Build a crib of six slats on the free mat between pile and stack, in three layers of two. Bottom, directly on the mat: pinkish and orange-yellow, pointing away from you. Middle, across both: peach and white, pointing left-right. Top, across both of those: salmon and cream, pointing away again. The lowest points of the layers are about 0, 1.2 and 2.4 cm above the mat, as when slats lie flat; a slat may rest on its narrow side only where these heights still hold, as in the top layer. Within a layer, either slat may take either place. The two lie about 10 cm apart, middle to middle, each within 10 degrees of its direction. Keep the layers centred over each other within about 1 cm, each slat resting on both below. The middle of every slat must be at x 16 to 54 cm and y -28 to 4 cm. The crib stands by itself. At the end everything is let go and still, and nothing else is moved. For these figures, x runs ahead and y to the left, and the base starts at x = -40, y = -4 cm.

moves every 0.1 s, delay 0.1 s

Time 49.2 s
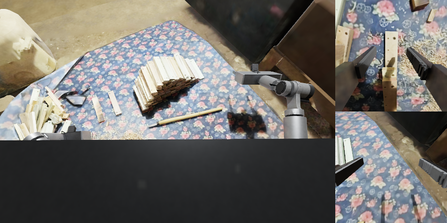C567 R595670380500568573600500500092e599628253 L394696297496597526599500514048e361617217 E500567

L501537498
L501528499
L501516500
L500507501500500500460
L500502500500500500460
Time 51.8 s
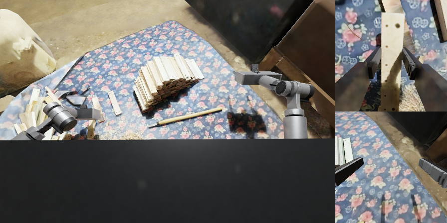C567 R595670379500568573600500500092e599628253 L398701326498596527600500505030e365621244 E500567

hold
hold
L502499505500504500490
L504497510500509500490
L508493521500519500490
L511490529500527500490
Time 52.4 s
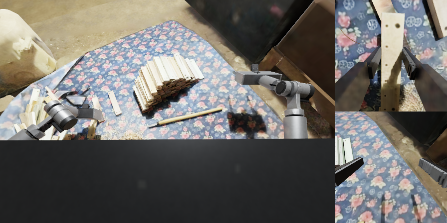C567 R595670380500568573600500500092e599628253 L400701328502597525600500493030e365619248 E500567

L514490537500533500490
L515492541500536500490
L517495546501536500490
L518499547501536499490
L519501545501534499490
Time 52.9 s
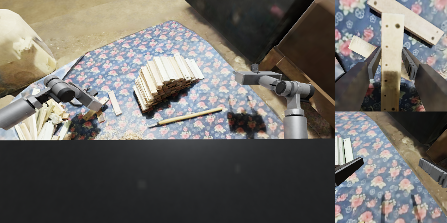C567 R595670380500568573600500500092e599628253 L406699347515597518575501434030e363609271 E500567

L518502543501531499490
L514508528500521499490
L509512515500510499490
L504514505500504500490
L502512502
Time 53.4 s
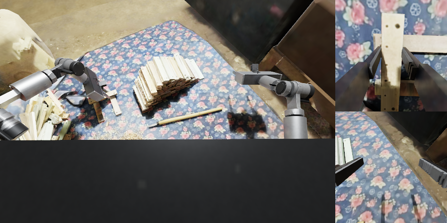C567 R595670379500568573600500500092e599628253 L412704362522597510543500410030e376602290 E500567

L501509501
L501507500
L500503500
hold
hold
